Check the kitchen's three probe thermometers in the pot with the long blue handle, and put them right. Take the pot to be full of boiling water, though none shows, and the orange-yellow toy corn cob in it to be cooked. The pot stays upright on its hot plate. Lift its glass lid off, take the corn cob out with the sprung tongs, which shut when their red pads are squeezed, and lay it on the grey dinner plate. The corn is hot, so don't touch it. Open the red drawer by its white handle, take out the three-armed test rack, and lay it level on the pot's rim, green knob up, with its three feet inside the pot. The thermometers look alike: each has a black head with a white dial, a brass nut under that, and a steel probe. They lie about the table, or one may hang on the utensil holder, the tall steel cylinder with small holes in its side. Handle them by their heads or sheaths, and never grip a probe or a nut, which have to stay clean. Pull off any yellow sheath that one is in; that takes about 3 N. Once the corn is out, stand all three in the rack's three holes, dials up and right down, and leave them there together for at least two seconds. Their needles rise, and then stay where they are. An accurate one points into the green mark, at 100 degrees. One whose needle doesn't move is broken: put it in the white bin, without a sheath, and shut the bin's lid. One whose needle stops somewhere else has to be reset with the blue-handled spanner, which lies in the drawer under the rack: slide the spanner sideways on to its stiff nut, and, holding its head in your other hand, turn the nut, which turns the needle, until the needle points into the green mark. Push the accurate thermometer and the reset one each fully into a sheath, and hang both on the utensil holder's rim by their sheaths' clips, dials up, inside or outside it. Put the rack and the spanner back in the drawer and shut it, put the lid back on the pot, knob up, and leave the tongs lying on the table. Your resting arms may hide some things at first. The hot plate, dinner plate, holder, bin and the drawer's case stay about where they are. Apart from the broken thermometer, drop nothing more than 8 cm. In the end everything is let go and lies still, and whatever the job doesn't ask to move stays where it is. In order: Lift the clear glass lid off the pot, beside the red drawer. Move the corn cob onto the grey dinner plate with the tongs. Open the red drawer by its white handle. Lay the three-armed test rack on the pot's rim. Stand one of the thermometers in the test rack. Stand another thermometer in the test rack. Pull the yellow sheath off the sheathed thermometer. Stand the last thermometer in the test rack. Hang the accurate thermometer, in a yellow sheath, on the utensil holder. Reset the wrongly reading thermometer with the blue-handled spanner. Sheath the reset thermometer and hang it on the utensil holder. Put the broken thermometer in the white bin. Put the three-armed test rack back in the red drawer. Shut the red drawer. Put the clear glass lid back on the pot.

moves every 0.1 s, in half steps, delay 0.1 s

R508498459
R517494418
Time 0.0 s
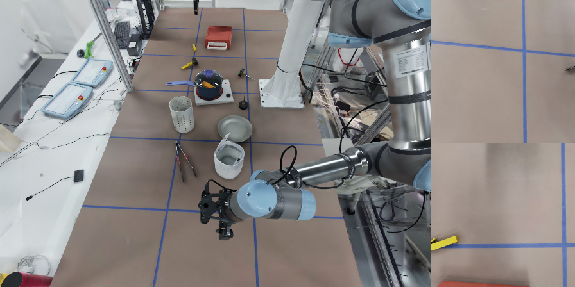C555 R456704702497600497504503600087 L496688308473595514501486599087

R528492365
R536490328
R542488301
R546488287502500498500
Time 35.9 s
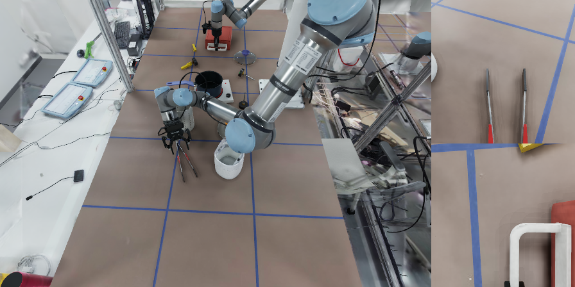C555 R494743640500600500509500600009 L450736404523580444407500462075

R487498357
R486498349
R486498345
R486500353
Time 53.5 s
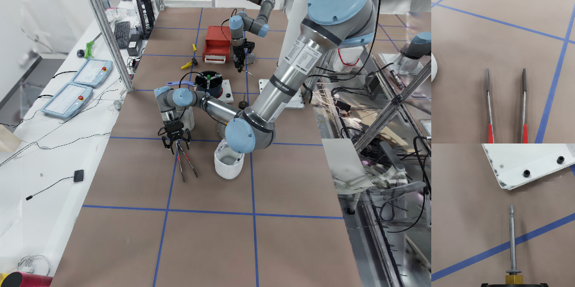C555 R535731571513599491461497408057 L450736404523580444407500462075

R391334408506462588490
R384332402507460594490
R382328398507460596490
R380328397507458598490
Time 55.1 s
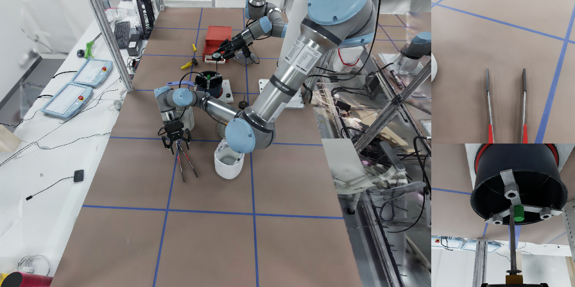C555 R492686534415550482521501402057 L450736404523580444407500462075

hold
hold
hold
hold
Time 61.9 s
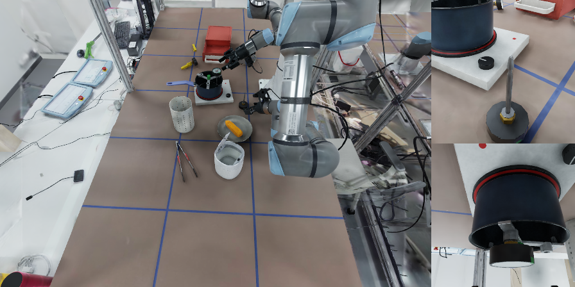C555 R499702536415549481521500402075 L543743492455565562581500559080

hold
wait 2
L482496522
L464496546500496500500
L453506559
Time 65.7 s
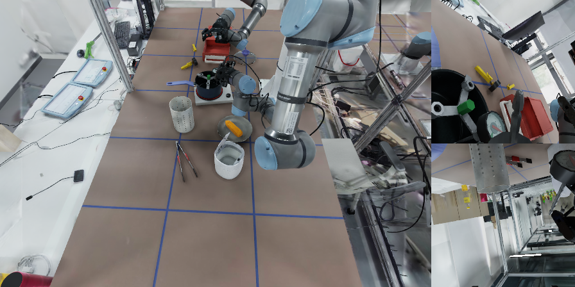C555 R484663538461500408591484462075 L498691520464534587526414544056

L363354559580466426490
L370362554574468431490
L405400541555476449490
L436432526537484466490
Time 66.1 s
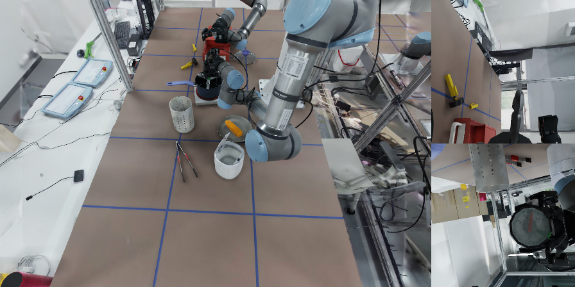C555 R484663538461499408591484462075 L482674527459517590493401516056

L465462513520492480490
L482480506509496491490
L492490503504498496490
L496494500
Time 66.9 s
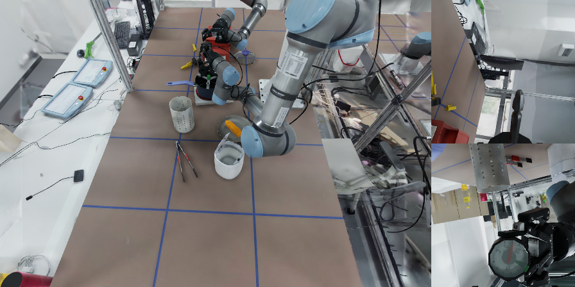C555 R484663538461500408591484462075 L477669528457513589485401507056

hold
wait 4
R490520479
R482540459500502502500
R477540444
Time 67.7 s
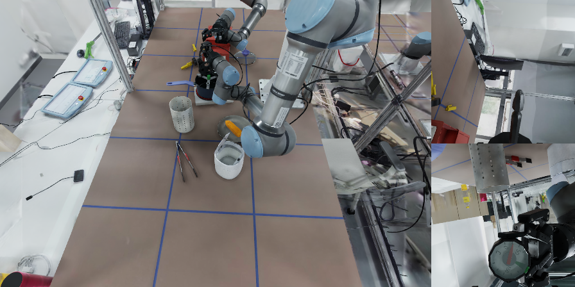C555 R483664537461500408591484462075 L477669528457513589485401507056

R474536434
R479524442
R484514453
R489508463
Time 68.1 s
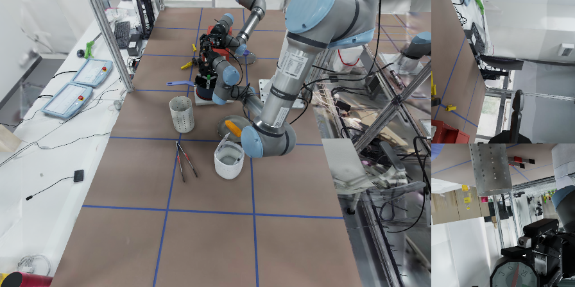C555 R480668530461499408591485461075 L477669528457513589485401507056

R491504471
R494502480
R497502486
R499502492500500500460
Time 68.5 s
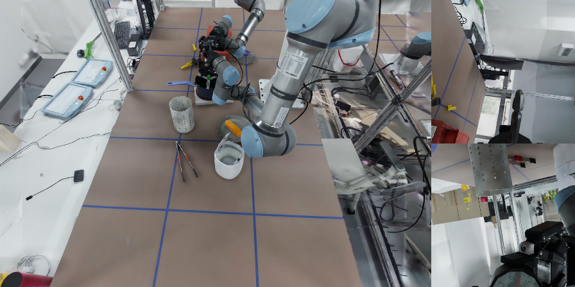C555 R479669527461499408591485461075 L477669528457513589485401507056

R500502496500500500460
R502502498500500500460
hold
R502500500500500500460
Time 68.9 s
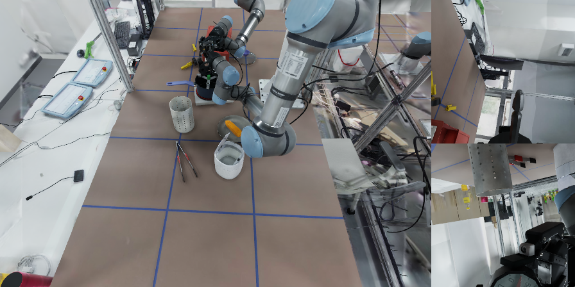C555 R479669527461499408591485461056 L477669528457513589485401507056

R500500500500500500460
R500500500502500500460
R500500500502500500460 L502500502500500500524
L502500502500500500524
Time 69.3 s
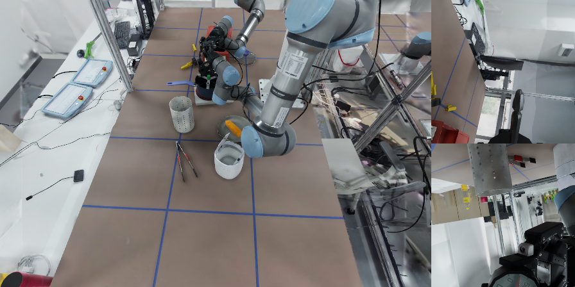C555 R479669526460499408591485461056 L477669528457513589485401507056

L502500502500500500523
L502500502500500500524
L502500502500500500522
R500496502 L498498500500500500507
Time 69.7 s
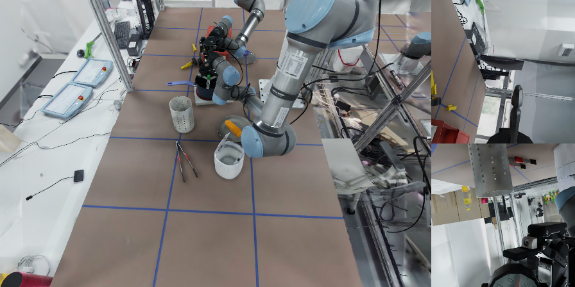C555 R479669526460500408591485461056 L477670528457513589485401507080

hold
hold
hold
hold
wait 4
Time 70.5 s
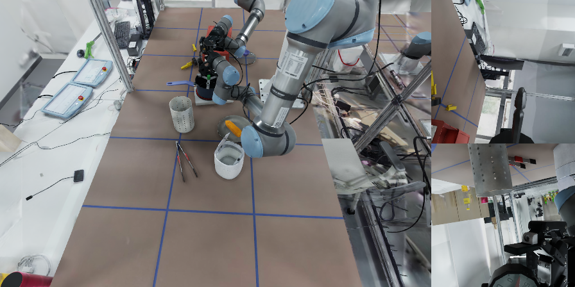C555 R479669527460500408591485461056 L477669528457513589485401507080

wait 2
R513504531504500498490 L517496466
R524506562510500495490 L534492433
R516516563537500483490 L544490393483500492500
R505526552564500472490 L550490363464500483500
R489536531587502462490 L541498362437500470500
R477542516602502454490 L525500363416500460500
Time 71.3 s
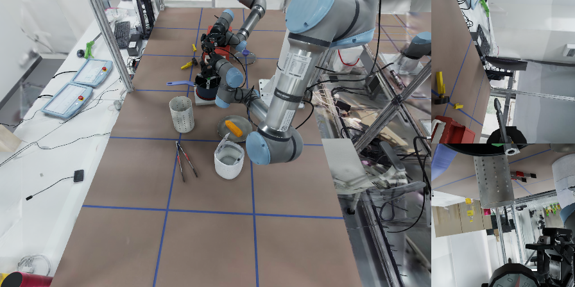C555 R480671533461519410590486458056 L482668516458523588481403516080

R471546509610502452490 L516504370401500451500
R469546507612502449490 L508506375395498448500
R468544503616502447490 L506506373390498444500
R466542503619502445490 L506506373388498442500
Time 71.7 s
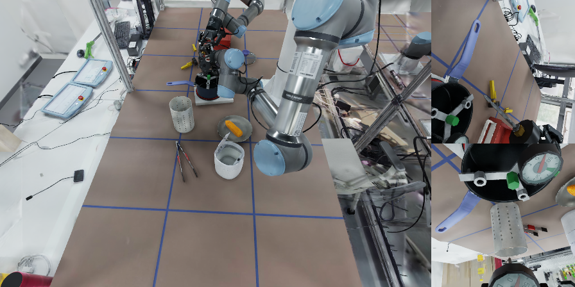C555 R476677533468561428587489452056 L483669502466562570464422552080

R466542503623502442490 L506502371384498440500
R466540503627502442490 L508500369380498439500
R470536505625502442490 L508498371382498441500
R472532505621502443490 L510494371384498440500
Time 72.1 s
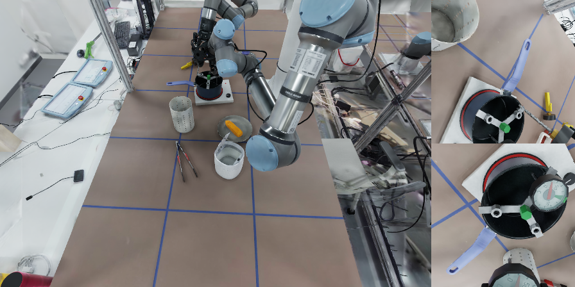C555 R471683533481590460585495447056 L482671490479589540452455575080

R482518506596500453490 L514490392405498449500
R494504505571500465490 L516488414426500459500
R502494504544500478490 L516488436447500469500
R504492504523500488490 L514488459468500479500
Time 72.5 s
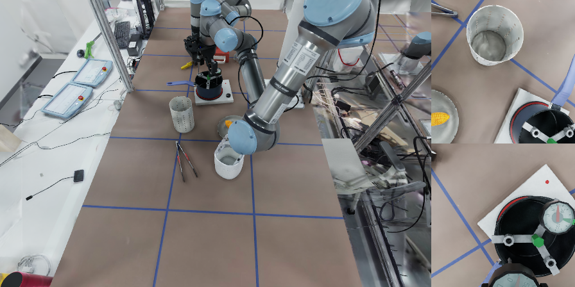C555 R469686533498600496584500446056 L482670480495600508447491584080

R502494502511500493490 L510492477483500488500
L505496487491500495500
L501498494
hold
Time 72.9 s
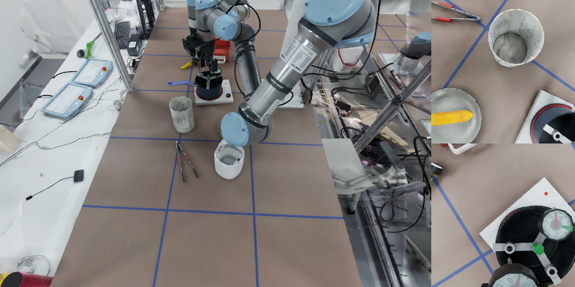C555 R469685533501600501584500445056 L484669477500600501447499585080

hold
hold
hold
hold
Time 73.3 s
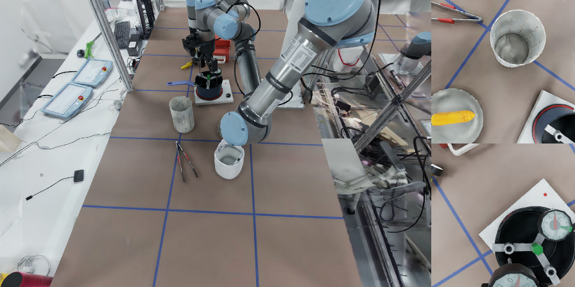C555 R469685533501600501584500446056 L483669477500600500447500585080

R505510508498500502490
R512518517496500502490
R514526523
R516534523496500502490
R516538517
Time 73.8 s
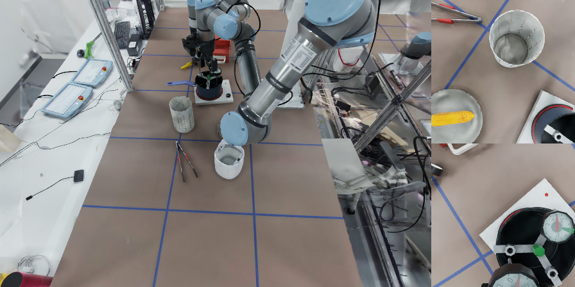C555 R470687535500600500584500445056 L483669477500600500447500585080

R511540511
R509546505
R506554501
R504570502
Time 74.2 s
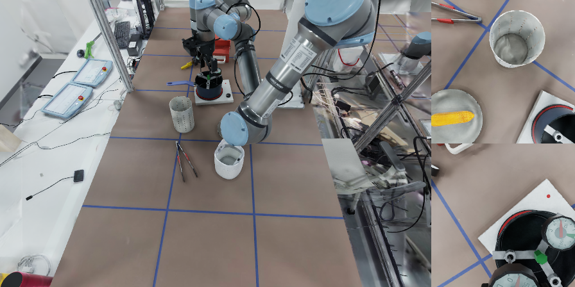C555 R471691536499600499584500446056 L483669477500600500447500585080

R502586502
R502598502
R502604502
R504594502
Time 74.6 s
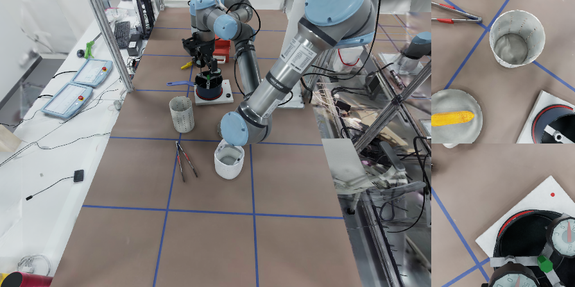C555 R471701536499600498584500446056 L483669477500600500447500585080

R504580502
R504556502
R504538500
R504522500500500500520
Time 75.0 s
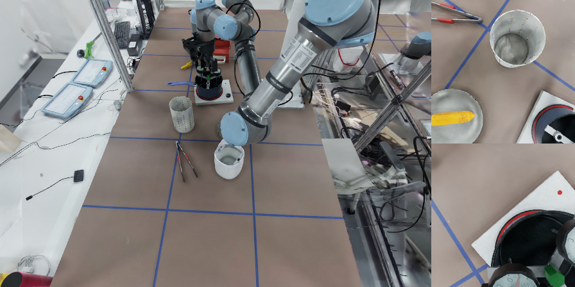C555 R471709536499600498584500446056 L483669477500600500447500585080

R504514500500500500520
R504510502502500500520
R504508502502500500520
R504506502502500500519
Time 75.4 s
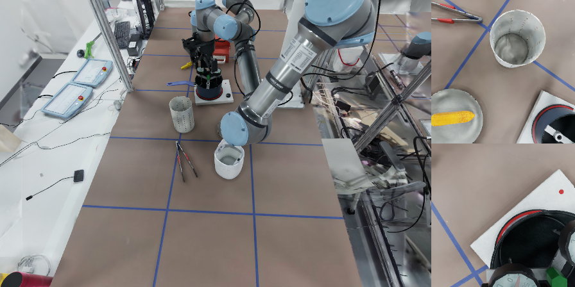C555 R471710536499600498584500446070 L483669477500600500447500585080

R502504502500500500506
hold
hold
hold
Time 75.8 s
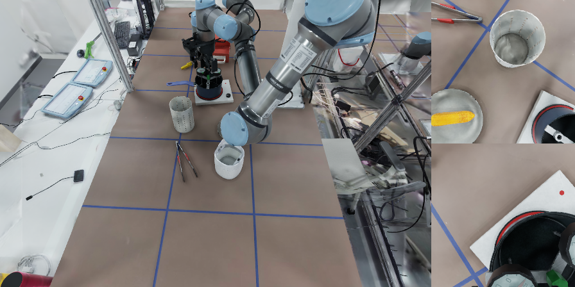C555 R471711537499600499584500446076 L483669477500600500447500585080

hold
R500496498
R500496498
hold
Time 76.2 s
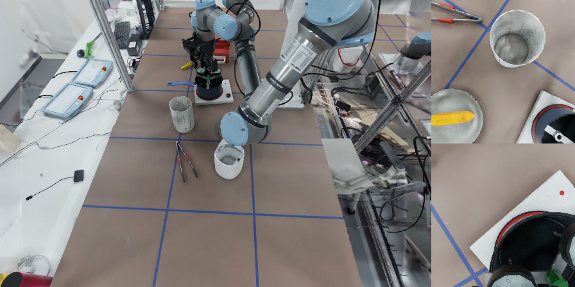C555 R471711537499600499584500446076 L483669477500600500447500585080

hold
hold
hold
hold
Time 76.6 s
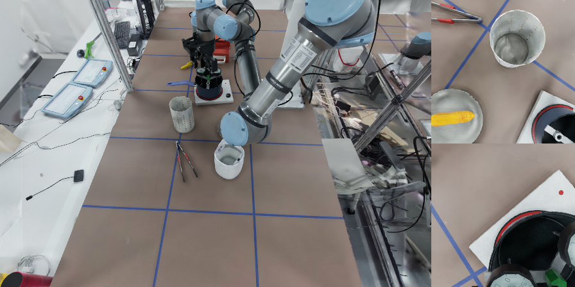C555 R472711536499600498584500446076 L483669477500600500447500585080

hold
hold
hold
hold
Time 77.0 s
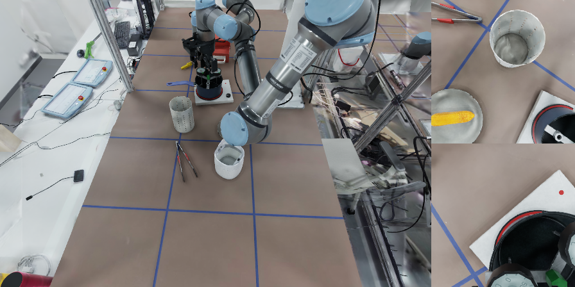C555 R471711537499600498584500446076 L483669477500600500447500585080

hold
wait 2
R498464502
R496426504502502500500
R466426543505510493469
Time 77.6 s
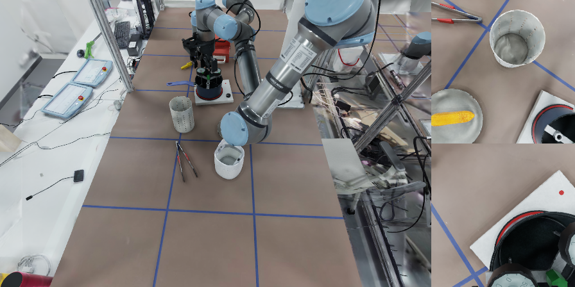C555 R471709537499600499584500445076 L483669477500600500447500585080

R437438580509518487469
R411470619512526483469
R391498643516530478490
R384528653518534476478
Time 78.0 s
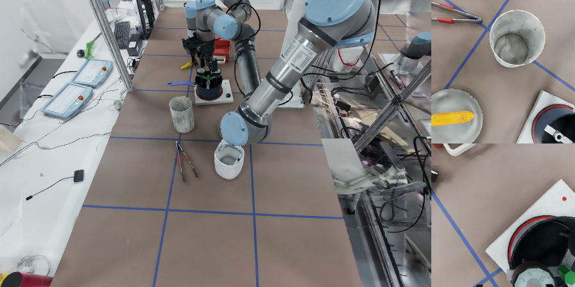C555 R463703547504600503579498439053 L483669477500600500447500585080

R380548658518536476492
R382572656520536476500
R385588651520536476500
R391606647522536478500
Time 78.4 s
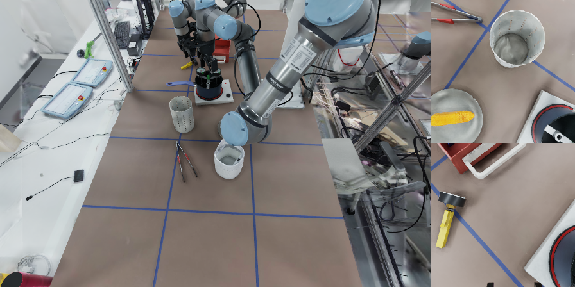C555 R449709565515598510569496428045 L483669477500600500447500585080

R395618640522536478500
R400626636522536480500
R406632631522534480500
R438630612519528484500
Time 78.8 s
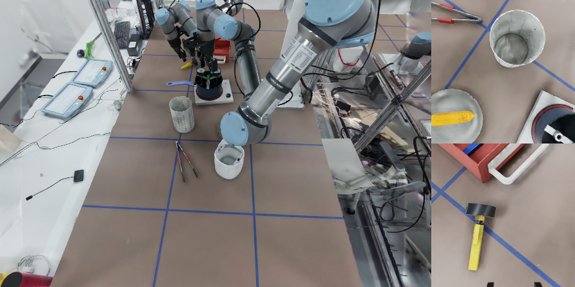C555 R436724582526595516557498418045 L483669477500600500447500585080

R469626595513520487500
R490592565509514491500
R500562540504508496500
R502536520
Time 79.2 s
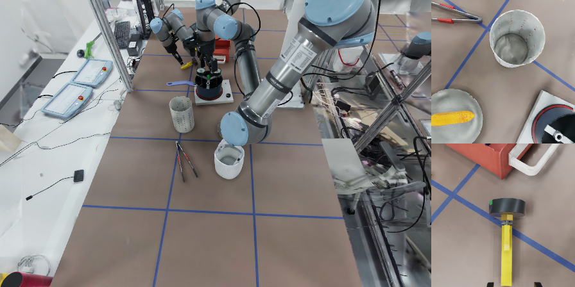C555 R432737593532593519550500413045 L483669477500600500447500585080

R503520508
R504512502
R504508500
R504506500
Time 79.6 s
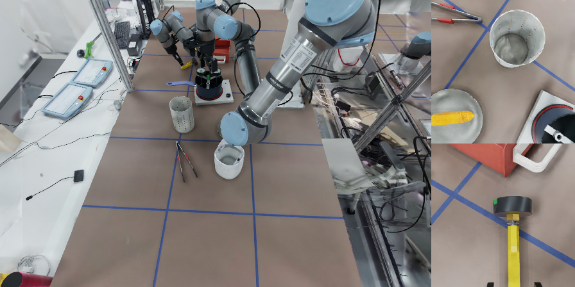C555 R432739594532593518549500413045 L483669477500600500447500585080

R504504500
hold
hold
hold
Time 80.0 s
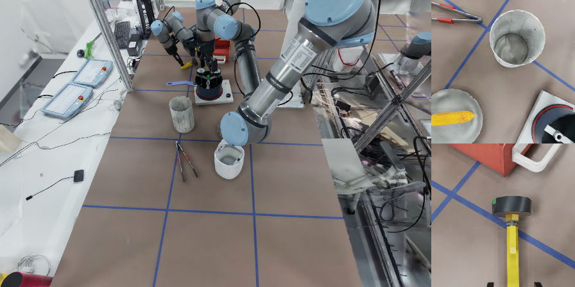C555 R432740594533593518549500413045 L483669477500600500447500585080

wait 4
R515514509
R530532517
R534544519
R534552519
R525546514
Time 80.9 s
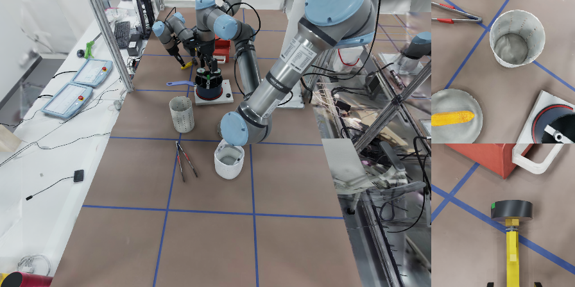C555 R435743596533593518549500413045 L483669477500600500447500585080

R517536510
R513528507
R509524505
R507518505
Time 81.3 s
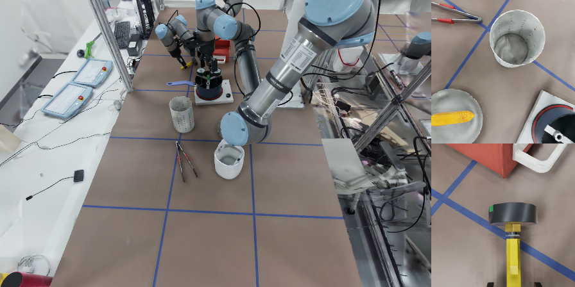C555 R437747596532593518549500413045 L483669477500600500447500585080

R504514504
R502508504
R502506502
R500504502502500500460
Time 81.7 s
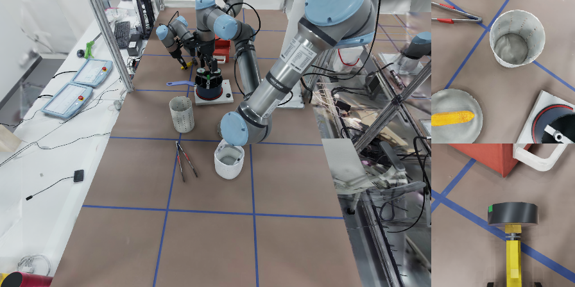C555 R438748597532593518549500413045 L483669477500600500447500585080

R500504502502500500460
R500502502502500500460
hold
R498498496500500500464
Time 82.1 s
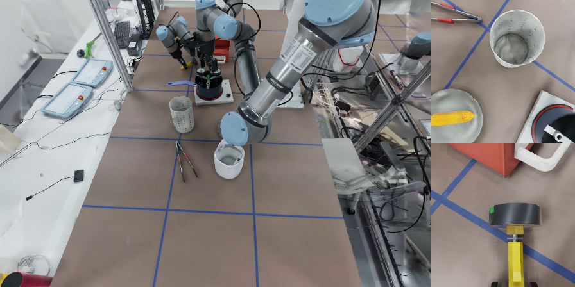C555 R438749597533593519549500413022 L483669477500600500447500585080

R500498496500500500478
R500498498500500500485
R500498498500500500485
R500500500500500500485
hold
R500480500 L487512535512502521500
R500462500 L474524571524506544500
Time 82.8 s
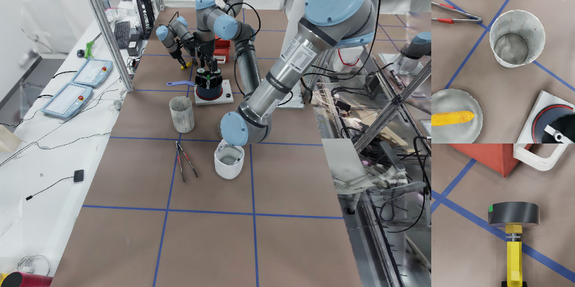C555 R438748597533593519549501413015 L483670477499600500447499585080

R476434502501506512490 L458536614539508573500
R451412511506512524490 L447544647551512594500
R397414512509528551490 L441546670558512607500
R354422510511540573490 L441544684565514614500
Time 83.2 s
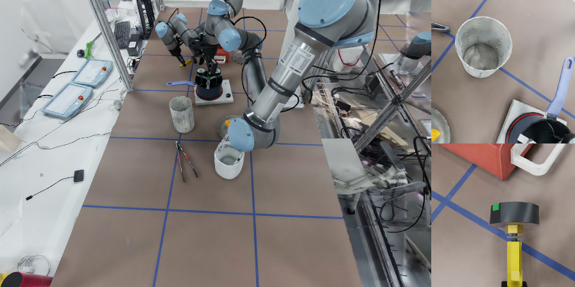C555 R435741596528594519547504412015 L477675490469594515456472585080

R335428477498558585490 L441542688567514616500
R330428447484570588490 L443542686569514618500
R355420405461580578490 L448540674567512612500
R380412375442586568490 L453540661562512609500
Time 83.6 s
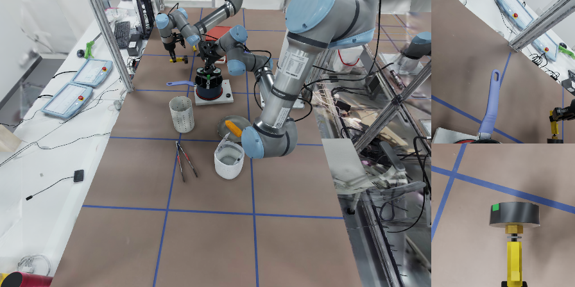C555 R416732592498599515521515403015 L469681514434563540484436575080

R414398351424586551490 L467532618548508582500
R439386337413586538490 L479522580536504559500
R477376333405578519490 L488516545524502538500
R507368333400572505490 L496508520514500521500
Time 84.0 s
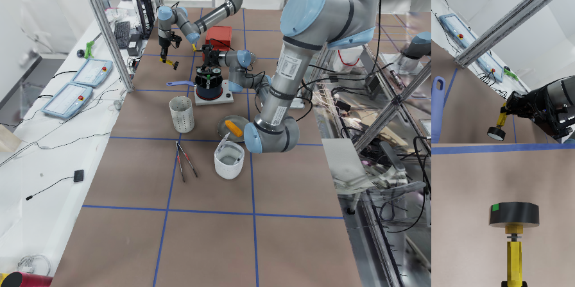C555 R405721573477597489485485402015 L465684527420531552509422562080

R552368345404558485490 L499504508507500509500
R587370357411544468490 L498502504
R623378376419528453490
R649384392428516442490
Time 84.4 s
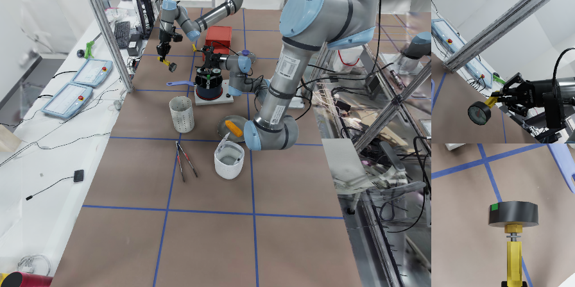C555 R412705554477587457461451422015 L465685528419526553513420559080

R656396411438506439490
R656408425448500441490
R618434451464498455490
R578456473477496470490
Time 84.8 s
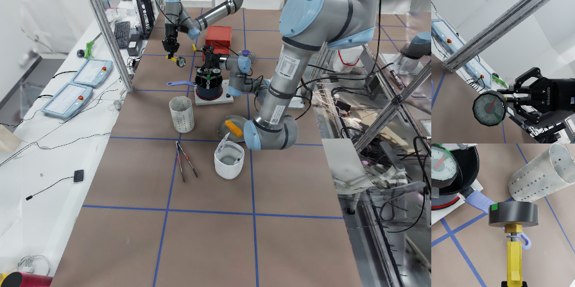C555 R430693542496577436446444437015 L465685528419526553513420559080

R543476490488498483490
R520490500495498492490
R508494503
R502496504
